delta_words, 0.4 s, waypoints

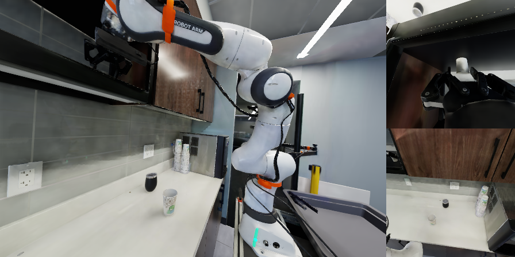R -373 -188 441, -60 62 50, -63 1 -78, 64. Camera 505, 0 1 100, 100 -8 0

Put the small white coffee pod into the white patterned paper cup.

R left 5 down 2 near 3 ccw 1 tipleft 1 close 1
